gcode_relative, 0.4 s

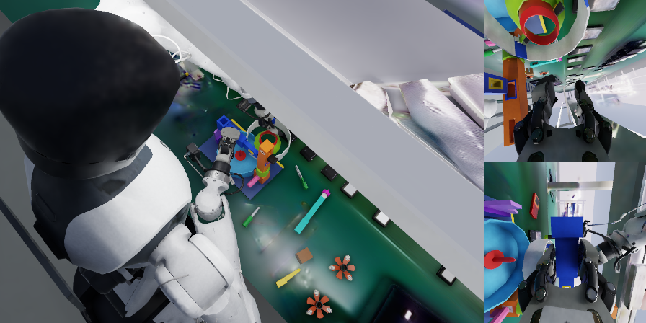R 345 27 181, 86 52 -4, 4 1 100, 43. L 465 -76 207, 17 -57 -80, 98 2 19, 34. Camera 54 -318 1131, 24 25 -94, 71 -70 0

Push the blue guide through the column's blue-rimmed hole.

T1 G91 G1 X8.4 Y-2.0 Z4.4 A-0.3 B-1.9 C-1.5 S0.0
T2 G91 G1 X0.0 Y0.0 Z0.0 A0.0 B0.0 C0.0 S33.8
